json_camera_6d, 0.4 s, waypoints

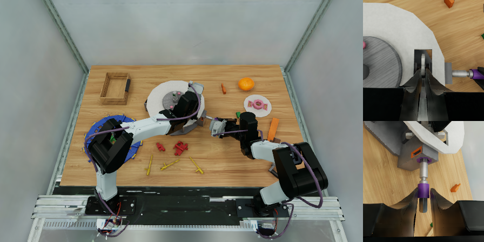R 166 1 993, -68 -35 65, 24 -94 -26, 20. L 60 -60 991, 37 -43 82, 91 34 -23, 6. Camera 941, -2 -50 -86
{"right": {"position": [0.166, 0.001, 0.993], "rotation": [-0.697, 0.022, -0.717, 0.237, -0.936, -0.259], "gripper": 0.020}, "left": {"position": [0.060, -0.060, 0.991], "rotation": [0.177, -0.838, -0.516, 0.913, 0.336, -0.232], "gripper": 0.006}}

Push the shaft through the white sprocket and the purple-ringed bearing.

{"right": {"position": [0.160, -0.001, 0.994], "rotation": [-0.695, 0.021, -0.719, 0.240, -0.936, -0.259], "gripper": 0.000}, "left": {"position": [0.060, -0.061, 0.991], "rotation": [0.179, -0.837, -0.517, 0.913, 0.337, -0.230], "gripper": 0.000}}
